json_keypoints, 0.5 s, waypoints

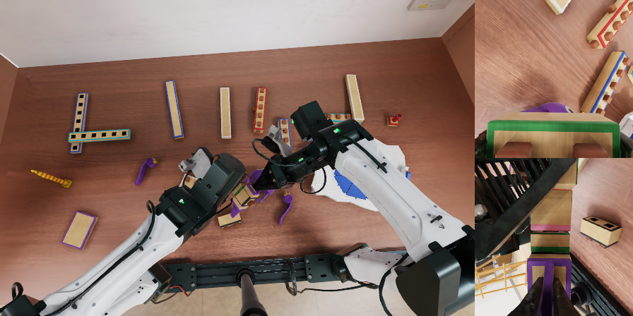R 204 -30 191, -23 76 -60, 16 -58 -80, 5. L 252 43 149, 55 -26 -80, 49 -67 56, 63. Camera 72 31 786, 32 -2 -95, -7 -100 0
{"right": {"points": [231.8, -121.8, 263.5, 201.9, -22.8, 201.4, 206.0, -37.4, 181.3]}, "left": {"points": [186.8, 74.1, 244.8, 272.6, 15.1, 172.3, 232.2, 70.7, 126.3]}}

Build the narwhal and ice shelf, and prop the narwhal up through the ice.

{"right": {"points": [236.1, -120.8, 262.4, 206.7, -22.3, 199.6, 209.9, -33.7, 183.5]}, "left": {"points": [182.7, 71.6, 244.9, 258.3, 26.4, 160.7, 237.8, 55.1, 137.5]}}
